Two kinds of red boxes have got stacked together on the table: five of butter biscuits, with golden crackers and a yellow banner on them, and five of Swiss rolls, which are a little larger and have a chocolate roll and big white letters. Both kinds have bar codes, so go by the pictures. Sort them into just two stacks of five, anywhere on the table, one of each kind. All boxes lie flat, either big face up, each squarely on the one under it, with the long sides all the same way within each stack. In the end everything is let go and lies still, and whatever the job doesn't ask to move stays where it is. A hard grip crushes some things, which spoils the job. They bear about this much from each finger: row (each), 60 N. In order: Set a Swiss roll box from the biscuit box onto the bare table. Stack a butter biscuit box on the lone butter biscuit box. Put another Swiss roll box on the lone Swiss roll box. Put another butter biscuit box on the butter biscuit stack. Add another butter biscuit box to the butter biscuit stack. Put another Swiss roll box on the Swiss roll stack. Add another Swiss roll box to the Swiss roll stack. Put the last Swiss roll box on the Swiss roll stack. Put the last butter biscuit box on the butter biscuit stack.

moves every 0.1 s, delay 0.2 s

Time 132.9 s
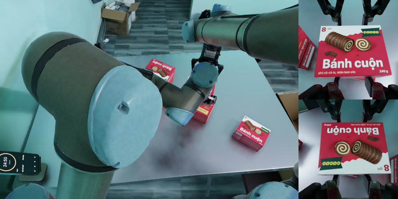C553 R560686414486591460406501535048 L551685389515591539594500465048

R490487505 L489489506
R490488504 L490489506500501500500
R490488504500501501500 L489489506
R491487505 L489489506500502500500
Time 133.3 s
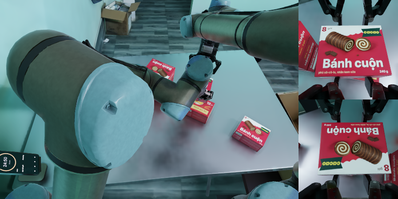C553 R557681416485591461407501537048 L547681392515591539593500464048

R491487505499502500500 L489488506
R491488505 L490489506
R490489505 L489489506500501500500
R490490504500501500500 L489490506
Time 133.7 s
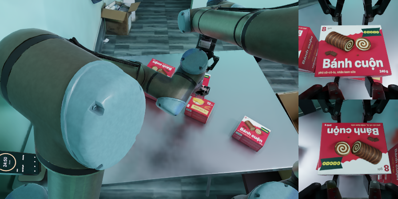C553 R554677418484591461407500538048 L543677394516591539593500462048

R490490505 L489489506500502500500
R491490504 L490489506
R490488505500501500500 L489488506
R490489504 L489489506500501500500
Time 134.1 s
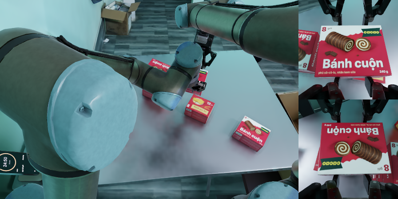C553 R550673420484591461408500539048 L540673396517591539592500461048

R491489505499502500500 L489489506
R490492505 L488493507500502500500
R488496506499502500500 L487496507
R487499506 L486498508500502500500
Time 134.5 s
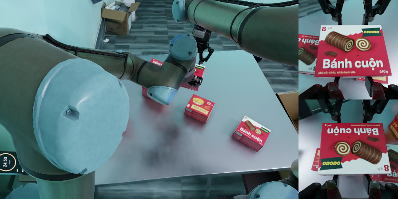C553 R547668423483591462409500541048 L536668398517591539591500459048

R487500507500502500500 L486498508
R487501507 L486499508500502500500
R487501507499502500500 L485500508
R487501507 L485500509500502500500
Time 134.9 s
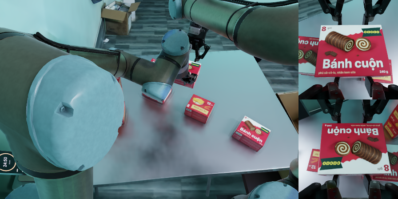C553 R543667425482591462409500543048 L531667401518591538591500458048

R487501507499502500500 L486500509
R487501507 L486500509500502500500
R487501507500502500500 L486500508
R487501506 L485500508500502500500
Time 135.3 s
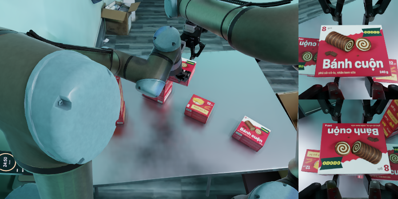C553 R538667428482591462410500544048 L526667404519591538590500456048

R487502507500502500500 L486500508500502500500
R487502507 L486500509
R487502507499502500500 L486500508500502500500
R487501507 L485500508
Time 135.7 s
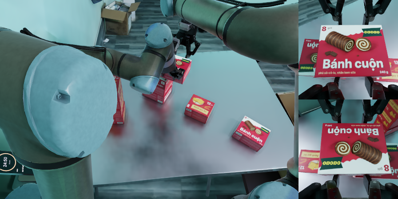C553 R534667431481591463411500546048 L521667407520591537589500454048

R487501507499502500500 L485500508500502500500
R487501507 L485501508
R487501507500502500500 L485501508500502500500
R487501507 L486501508
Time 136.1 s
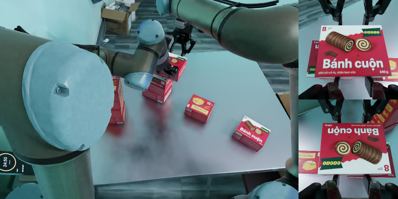C553 R529666434480591463412500548048 L516666411521591537588500452048

R487502507499502500500 L486500508500502500500
R487503507 L486501508500502500500
R487503507499502500500 L486501508
R487503507 L486502508500502500500
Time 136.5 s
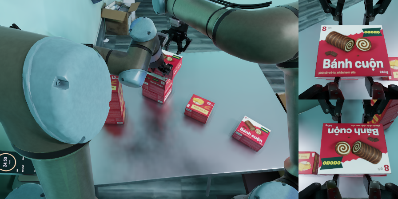C553 R525666437479591463413500550048 L511666414521590537587500450048

R489507506500502500500 L488506507
R491511504 L490511505
R495513502 L495513502
R498513500 L498513500
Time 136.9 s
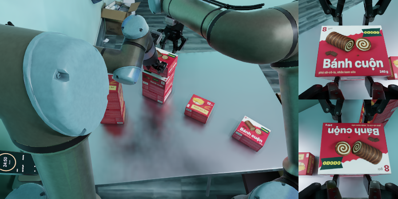C553 R520667439478591464414500552048 L506667417522590537586500448048

R500510499 L500510500
R500508499 L500509499
R501505500 L500506498
R502505501 L499504496
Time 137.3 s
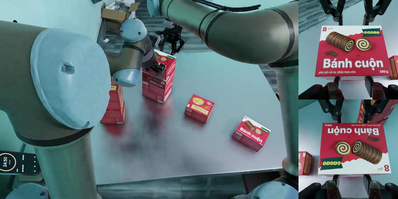C553 R519670440478591464414500552048 L505670417522590537586500448048

R504501506 L496501492
R507498511 L494498488
R508492512 L494492489
R507490509 L495489491
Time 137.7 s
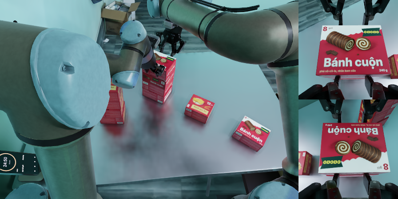C553 R520671440478590464414500552048 L505670416522590537586500448048

R505487507 L496487493
R505487507 L496487492
R506487507 L497488492
R506487507 L496487492
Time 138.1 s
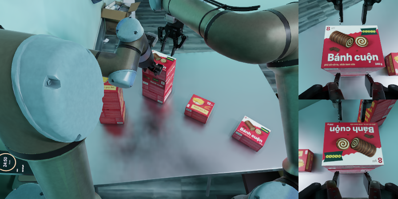C553 R521666443478590464414500552048 L503666413522590537586500448048

R506487507 L497487493
R505487507 L496487493
R506487507 L497488493
R505487506 L497486493
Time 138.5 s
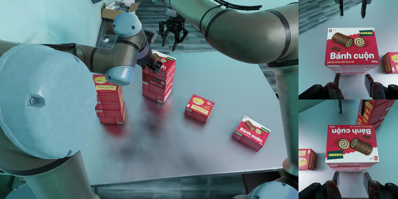C553 R523661445478590464414500552048 L502660411522590537586500448048

R506487506 L497486493
R505490505 L497489495
R504496504 L498495497
R502501502
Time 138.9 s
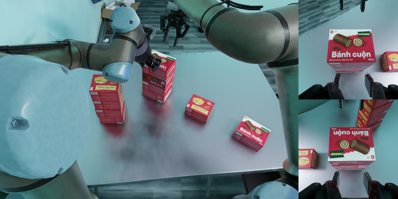C553 R524655447478590464414500552048 L500655409522590537586500448048

R502502502
R502502502 L501502499
R502501501
hold
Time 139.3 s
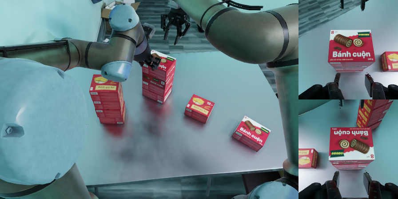C553 R524654448478590464414500552048 L500654408522590537586500448048

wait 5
R504502500
R517508500
R536516498500502500500
R555523494
R571530488501503500500
